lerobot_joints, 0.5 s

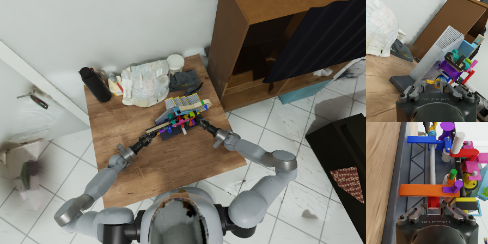R joints -14 41 -74 77 -30 6 47, 562 -108 83, 65 76 3, -4 -1 100, 24. L joints 64 -35 13 -86 -85 -10 38, 484 128 80, 63 -78 -1, -60 -48 64, 32. Camera 78 -21 1264, 36 -2 -93, -8 -100 -1
{"right_j1.pos": -14.2, "right_j2.pos": 40.7, "right_j3.pos": -73.6, "right_j4.pos": 77.2, "right_j5.pos": -29.9, "right_j6.pos": 5.8, "right_j7.pos": 47.2, "right_grip.pos": 23, "left_j1.pos": 63.6, "left_j2.pos": -35.4, "left_j3.pos": 12.9, "left_j4.pos": -86.3, "left_j5.pos": -85.5, "left_j6.pos": -9.7, "left_j7.pos": 38.4, "left_grip.pos": 32}

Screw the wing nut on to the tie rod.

{"right_j1.pos": -14.1, "right_j2.pos": 40.7, "right_j3.pos": -73.6, "right_j4.pos": 77.2, "right_j5.pos": -30.0, "right_j6.pos": 6.3, "right_j7.pos": 47.5, "right_grip.pos": 0, "left_j1.pos": 62.7, "left_j2.pos": -34.8, "left_j3.pos": 15.0, "left_j4.pos": -87.9, "left_j5.pos": -54.4, "left_j6.pos": -29.4, "left_j7.pos": 25.8, "left_grip.pos": 29}
